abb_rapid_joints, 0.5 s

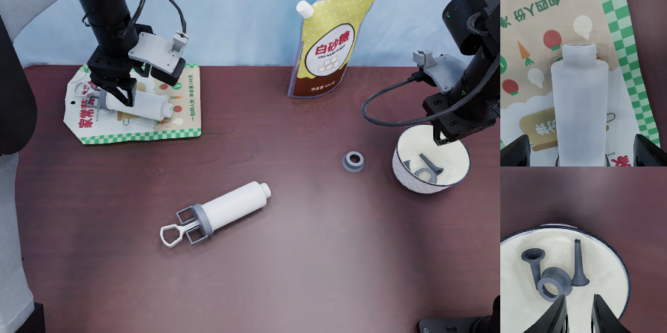R joints 7 94 69 -62 7 -12, 296 -294 95, 6 -11 -99, 32 -94 12, 19. L joints -13 128 114 -77 3 94, 421 207 84, -2 -4 -100, -96 28 1, 66. Camera -27 47 584, 49 -5 -87, -5 -100 3
T_ROB_R: MoveAbsJ [7.4,93.7,68.7,-62.3,6.8,-11.8], vmax, fine, tool0;
T_ROB_R: g_MoveTo 18.6;
T_ROB_L: MoveAbsJ [-12.8,128.3,114.4,-76.6,2.6,93.6], vmax, fine, tool0;
T_ROB_L: g_MoveTo 66.1;

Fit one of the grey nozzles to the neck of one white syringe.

T_ROB_R: MoveAbsJ [5.4,95.0,67.9,-62.4,5.1,-15.6], vmax, fine, tool0;
T_ROB_R: g_MoveTo 18.9;
T_ROB_L: g_MoveTo 65.1;
